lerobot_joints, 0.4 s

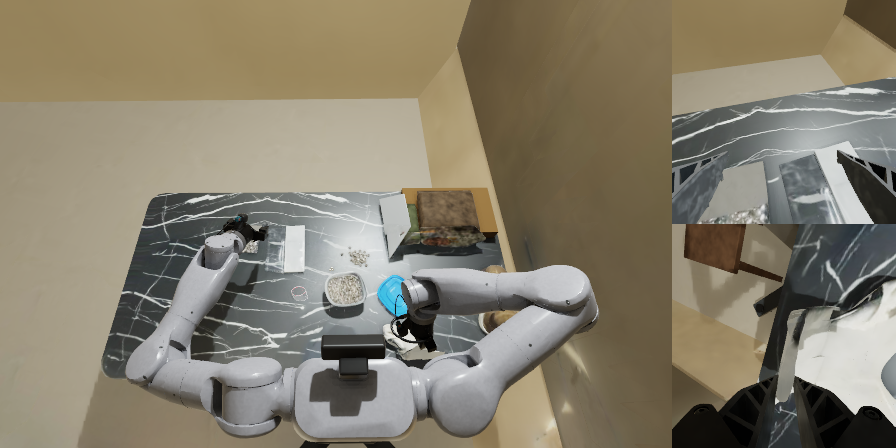R joints 29 -36 -61 -132 31 40 57, 148 -219 126, -38 -11 -92, 88 26 -40, 10. L joints 67 -27 -57 -95 -68 32 5, 552 310 169, 77 -19 -61, -24 -97 0, 83. Camera -40 25 1238, 48 1 -88, -1 -100 -1
{"right_j1.pos": 28.6, "right_j2.pos": -36.3, "right_j3.pos": -61.1, "right_j4.pos": -131.5, "right_j5.pos": 31.5, "right_j6.pos": 40.4, "right_j7.pos": 57.3, "right_grip.pos": 12, "left_j1.pos": 66.9, "left_j2.pos": -27.0, "left_j3.pos": -56.7, "left_j4.pos": -94.8, "left_j5.pos": -67.8, "left_j6.pos": 32.5, "left_j7.pos": 5.4, "left_grip.pos": 100}

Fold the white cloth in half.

{"right_j1.pos": 21.6, "right_j2.pos": -47.2, "right_j3.pos": -54.6, "right_j4.pos": -117.2, "right_j5.pos": 36.5, "right_j6.pos": 35.2, "right_j7.pos": 62.0, "right_grip.pos": 0, "left_j1.pos": 66.9, "left_j2.pos": -27.0, "left_j3.pos": -56.7, "left_j4.pos": -94.8, "left_j5.pos": -67.8, "left_j6.pos": 32.5, "left_j7.pos": 5.4, "left_grip.pos": 100}
